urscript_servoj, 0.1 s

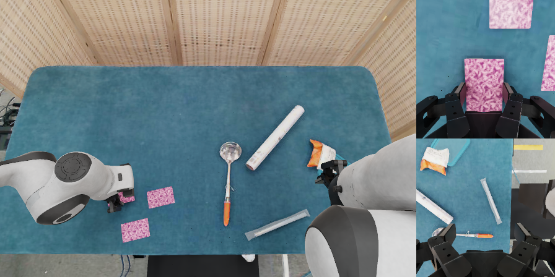R joints 1 -41 1 -153 0 112 44, 329 -243 323, 1 -1 -100, -100 -5 -1, 85. L joints -90 -39 112 -153 77 142 -17, 364 298 24, -2 3 -100, -96 -28 1, 53. Camera 243 -3 873, 37 2 -93, 6 -100 0
servoj([0.0197, -0.7235, 0.0136, -2.6769, -0.0043, 1.9602, 0.7682]) # right
rq_move(0) # right
servoj([-1.5709, -0.6838, 1.9600, -2.6682, 1.3453, 2.4711, -0.3028]) # left
rq_move(97) # left

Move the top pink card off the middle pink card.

servoj([-1.6048, -0.7164, 1.9972, -2.6443, 1.3669, 2.4848, -0.3180]) # left
rq_move(128) # left
